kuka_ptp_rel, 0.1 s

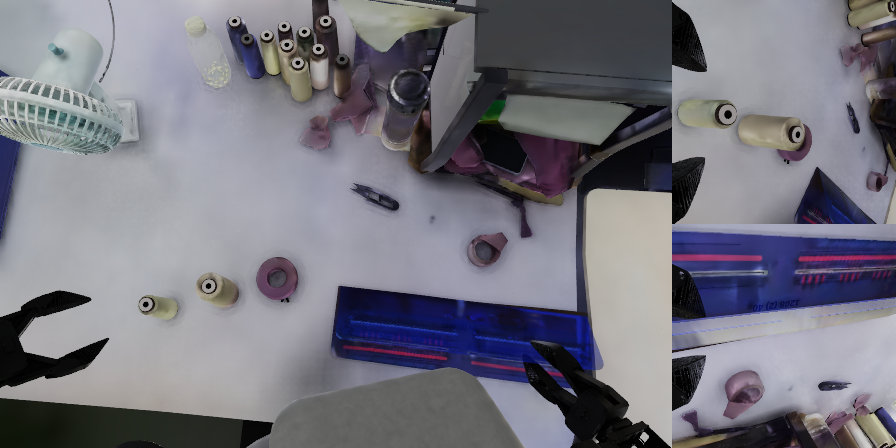R joints 59 -17 -38 -119 25 -42 41, 202 -315 86, 64 47 -60, 74 -18 65, 29. L joints 53 26 62 -121 18 10 -87, 195 430 182, 44 -63 -64, -82 -57 0, 69. Camera 182 38 980, 25 2 -97, 8 -100 0

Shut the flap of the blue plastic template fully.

R: PTP_REL {A1 -0.71, A2 0.64, A3 0.01, A4 2.49, A5 2.42, A6 -3.26, A7 -3.00}
R: GRIP(27.9)
L: GRIP(70.1)
